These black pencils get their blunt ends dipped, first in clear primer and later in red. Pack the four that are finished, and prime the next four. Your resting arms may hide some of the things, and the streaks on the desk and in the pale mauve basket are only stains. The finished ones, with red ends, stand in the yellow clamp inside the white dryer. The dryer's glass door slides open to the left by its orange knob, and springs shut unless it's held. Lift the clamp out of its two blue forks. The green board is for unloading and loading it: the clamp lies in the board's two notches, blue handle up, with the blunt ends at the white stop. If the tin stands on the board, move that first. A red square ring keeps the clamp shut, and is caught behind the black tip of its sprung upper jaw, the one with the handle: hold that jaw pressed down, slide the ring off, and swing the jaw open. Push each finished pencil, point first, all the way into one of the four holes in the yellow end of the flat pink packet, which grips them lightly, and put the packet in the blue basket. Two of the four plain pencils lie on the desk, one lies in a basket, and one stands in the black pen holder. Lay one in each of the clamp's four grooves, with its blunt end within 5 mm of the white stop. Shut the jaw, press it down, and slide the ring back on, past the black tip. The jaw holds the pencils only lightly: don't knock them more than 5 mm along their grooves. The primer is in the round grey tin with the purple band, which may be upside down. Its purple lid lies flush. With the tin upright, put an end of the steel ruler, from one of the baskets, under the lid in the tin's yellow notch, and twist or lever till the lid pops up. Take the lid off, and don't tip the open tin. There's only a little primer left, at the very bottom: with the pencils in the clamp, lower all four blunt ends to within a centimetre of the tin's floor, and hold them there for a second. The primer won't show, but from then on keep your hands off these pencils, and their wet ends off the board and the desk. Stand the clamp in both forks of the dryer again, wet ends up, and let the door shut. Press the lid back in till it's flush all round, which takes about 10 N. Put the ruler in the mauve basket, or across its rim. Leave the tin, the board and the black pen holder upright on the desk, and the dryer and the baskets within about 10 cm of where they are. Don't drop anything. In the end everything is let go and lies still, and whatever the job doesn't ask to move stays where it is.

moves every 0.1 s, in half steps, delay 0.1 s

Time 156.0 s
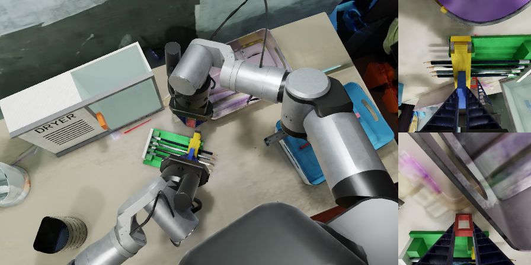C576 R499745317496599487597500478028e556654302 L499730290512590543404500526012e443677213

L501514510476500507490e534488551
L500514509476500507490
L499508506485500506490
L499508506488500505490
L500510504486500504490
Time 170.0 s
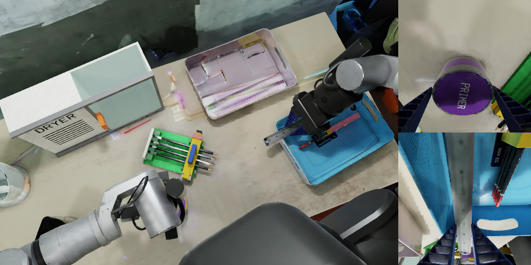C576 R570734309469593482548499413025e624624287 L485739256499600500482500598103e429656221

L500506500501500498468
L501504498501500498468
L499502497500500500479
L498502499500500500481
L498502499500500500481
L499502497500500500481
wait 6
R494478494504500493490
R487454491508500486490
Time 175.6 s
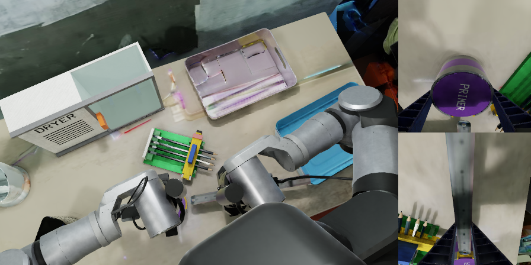C576 R521734263494600499517500401025e586664297 L485739257500600501482500598091e429656220

R484502496
R486502497
R489502499e486492508
R493504501e490488510
R493502501
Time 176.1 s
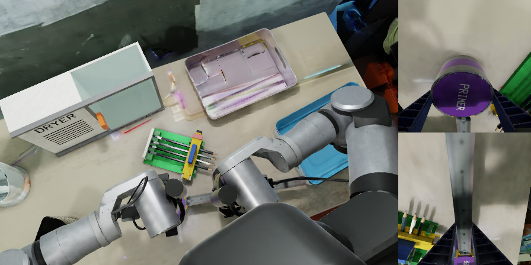C576 R518734263494600498518500402025e583665297 L485739257500600501482500598091e429656220

R489500499
R492500498
R497498496488500498490
R500498496475502495490
R498496504472506496490
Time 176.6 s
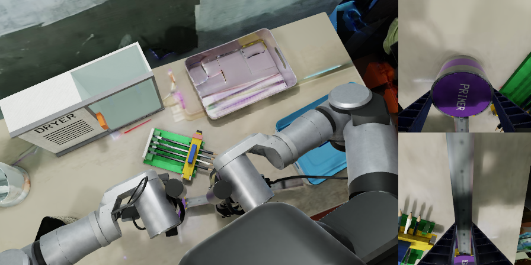C576 R517734261495600492518493402025e582664298 L485739257500600501482500598091e429656220

R498496504472506496490
R498496504473504494490
R498496504473504494490
R498496504473504494490
R497496505473506494490
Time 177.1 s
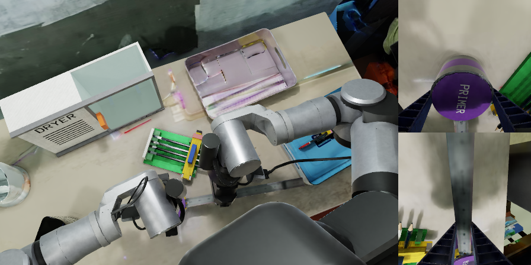C576 R517733261500594465514465407025e585661299 L485739257500600501482500598091e429656220

R496498503483504498490
R495500502
hold
hold
hold
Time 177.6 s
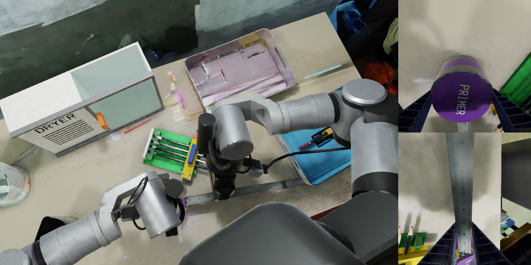C576 R517733262500591458512458410025e585661299 L485739257500600501482500598091e429656220

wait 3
R503500499512500502490
R504502502525498505490
R505502498531494506490
R505502498531494506490
R513498501532494504490
R521494503534494501490
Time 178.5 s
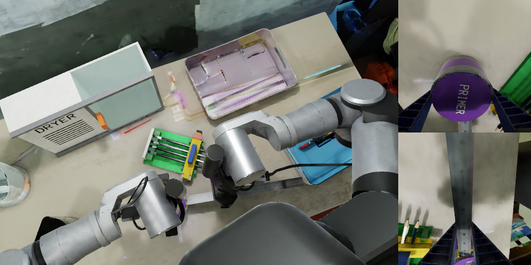C576 R517734263497598480515481403025e586661299 L485739257500600501482500598091e429656220

R521474523528500499490
R519458540519504499490
R512466541513504501490
R502466542506506501490 L498502499500500500514
R500460555504512502490 L498502499500500500507
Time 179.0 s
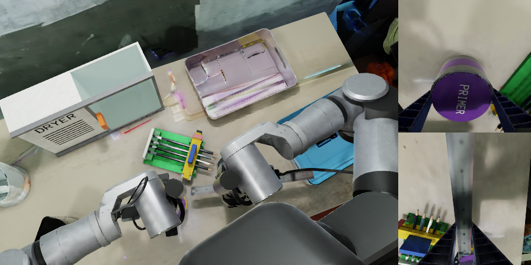C576 R522727269498600498512498401025e586656301 L485739257500600501482499598092e429656220

R496454569505514503490 L498502499500500500505
R498470545502508501490
R496476548501508503490e515462510 L500494500
R498472561501512503490e520458509 L500488500
R499466577505516503490 L502482501
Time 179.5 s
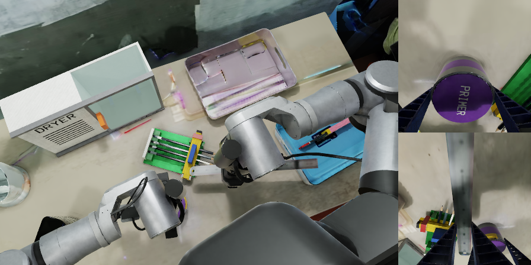C576 R522719281496600498504499400025e590649303 L485739256500600500482500598098e429656220

R498478549504510502490 L500486504
R498484549502510501490 L501486503
R497482563502514501490 L501484503
R498478579504516502490 L502482505
R499484552502510501490 L500486504
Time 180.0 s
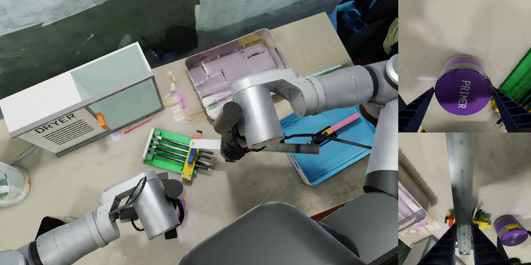C576 R522714296495600500493500400025e594642304 L485736256500600500482500598098e428655220

R500488555502512501490 L501488503
R498488565502514501490 L501488503
R499488580504516502490 L503486504
R499490552502510501490 L501488503
R500494553502512501490 L501492503
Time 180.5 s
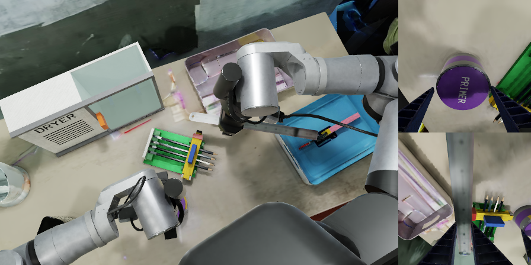C576 R521712312494600502481501402025e595640305 L485734256500600500482500598098e428654221

R498496565501514503490 L501494503
R499498577501516503490 L501492503
R500498550501512503490 L501492503
R498502549502512501490 L501494503
R499506564502514501490e483516502 L501496503
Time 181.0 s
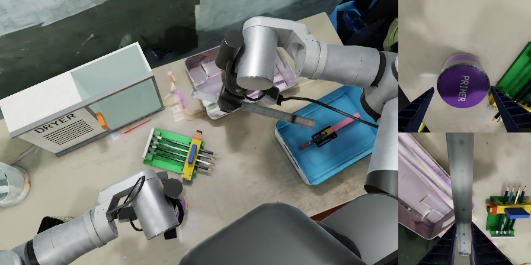C576 R521712325493600503471500404025e594639305 L485733256500600500482500598098e428653221

R499508577502516501490e477516504 L501496503
R502506549499510502490
R500508550501510503490
R497514563501514503490
R500518575502516501490
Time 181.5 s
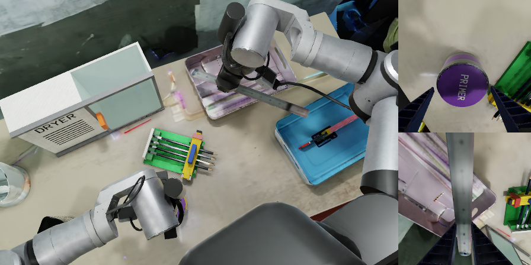C576 R521715341491600503460500408025e589642306 L485732256500600500482500598098e428653221

R501512548502510501490
R500518546502510501490 L500500500500500500477
R500528557502512501490 L500500500500500500477
R503534565500514500490 L500500500500500500486
R503522545500510500490 L500500500500500500492
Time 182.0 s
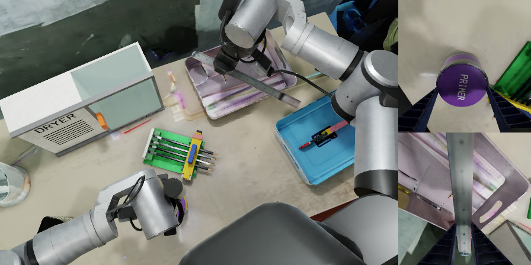C576 R521720354490599505452500412025e582645307 L485732256500600500482500598083e428653221

R501522535500508500490 L500500500500500500492
R500526537502506501490 L500500500500500500492
R501526535502508501490
R504520530501506498490
R502510517
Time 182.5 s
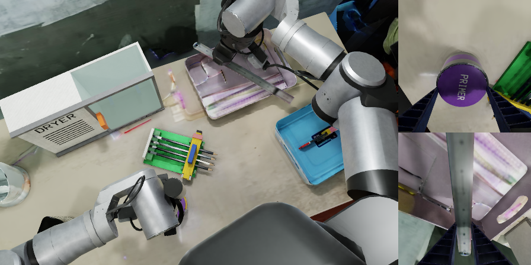C576 R521727363490599505446499416025e573647307 L485732256500600500482500598083e428653221

R500510512500502500490
R501512510
R500512509502502501490
R498506508
R500508504
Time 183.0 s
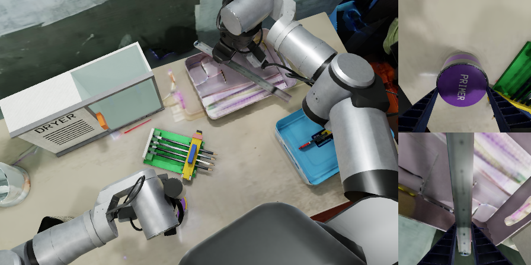C576 R521730365489599506445499417025e569648306 L485732256500600500482500598083e428653221

R502512501
R502512501
R504514502
R504508502499500497518
R504504502499500497518
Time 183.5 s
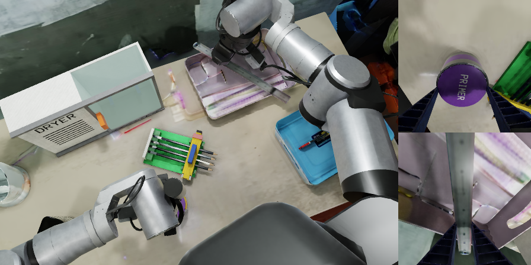C576 R521733365489599506445499417025e568648306 L485732256500600500482500598083e428653221

R503502499501500498515
hold
R504500502
R505500503
R505500503
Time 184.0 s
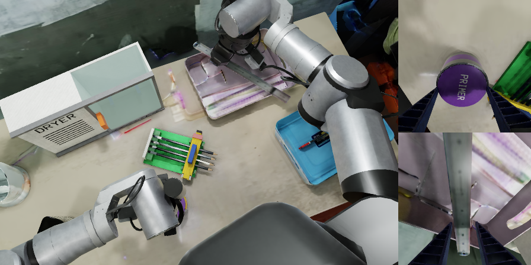C576 R521733365490599506445499417041e568648306 L485732256500600500482500598083e428653221

R505500503
R505500503
R504500502
R504500502
R504500502
R504500502
R504500502
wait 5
R505470498 L500488500
R506440497 L500474500
R503456499 L499478502
R494484499503456499491 L482472490501506498490
R495498497507416495491 L464458478500510500490
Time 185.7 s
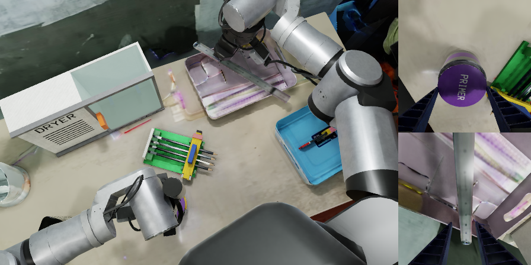C576 R522726365490599506450501413039e571646307 L484728256500600500483500599083e427651221

R496498498506444497494 L471466486502508501490
R496500498504456497500 L467488482502512501490
R496500498504442497500 L449500467500516500490
R496498498505438496500 L439502457498516499490
R496498498504460497500 L462500470499510497490
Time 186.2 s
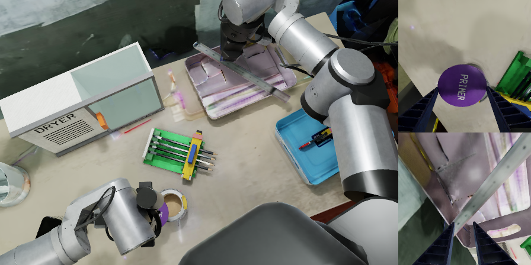C576 R522726365491599506512508401033e567644307 L471724248500600500496500600083e418645210

R496500498503456499500 L464514473500510500490e481504451
R496500498504438497500 L456526469500514500490e482506442
R496498498506434497500 L444532460498514499490
R496498500504462497500 L467520477500508500490
R490498469498482499500e521512500 L487538486
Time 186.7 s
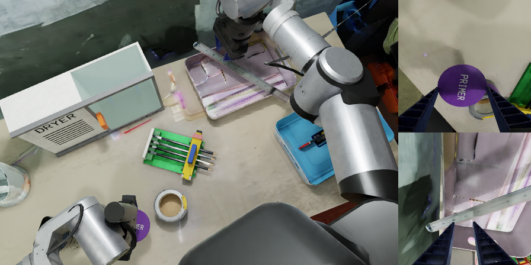C576 R522726365491599506554511417033e564643307 L461728242500600501505499600083e414644198

R478494440494482499500 L497560494500502500490
R476496432494480499500 L495570488
R476496432496480500500 L498552492
R478496428494478499500 L501538494
R480498432494480499500 L502530496
